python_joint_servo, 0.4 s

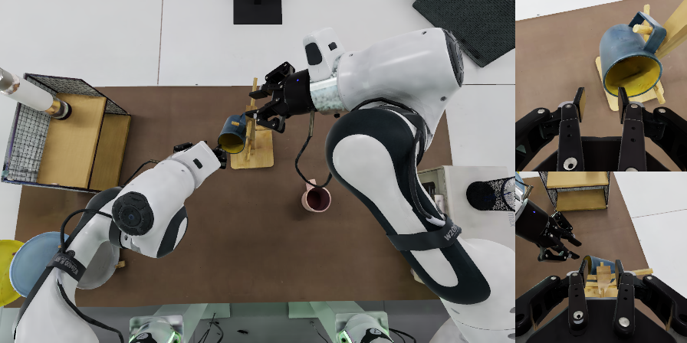R joints 1 33 31 -60 22 116 -59, 702 12 383, 14 69 -71, 98 -20 0, 41. L joints -33 5 8 -118 -2 157 -6, 650 131 224, 53 -19 -82, -26 -96 5, 40. Camera 479 12 882, 15 -1 -99, -2 -100 1
right.servo_j([0.011, 0.576, 0.541, -1.044, 0.376, 2.029, -1.026])
right.gripper.move(0.041)
left.servo_j([-0.570, 0.079, 0.135, -2.066, -0.027, 2.735, -0.111])
left.gripper.move(0.040)

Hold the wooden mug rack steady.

right.servo_j([0.008, 0.579, 0.542, -1.061, 0.375, 2.036, -1.042])
left.servo_j([-0.570, 0.091, 0.134, -2.066, -0.027, 2.747, -0.111])
